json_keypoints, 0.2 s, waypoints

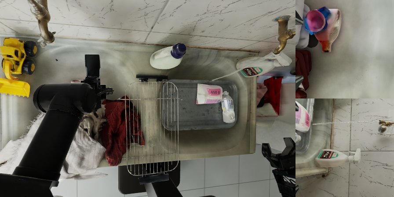R 269 -334 180, 96 15 -25, 15 -99 -2, 107. L 460 394 1, 7 1 -100, 2 -100 -1, 83. Camera 444 324 717, -2 -21 -98, 0 -98 21
{"right": {"points": [154.8, -351.8, 210.6, 259.9, -271.3, 181.1, 279.0, -396.5, 179.2]}, "left": {"points": [451.5, 391.8, 120.9, 461.4, 341.8, 0.5, 459.0, 445.2, 1.9]}}

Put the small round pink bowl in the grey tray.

{"left": {"points": [450.9, 413.4, 95.0, 460.7, 367.5, -27.1, 457.4, 471.4, -22.0]}}
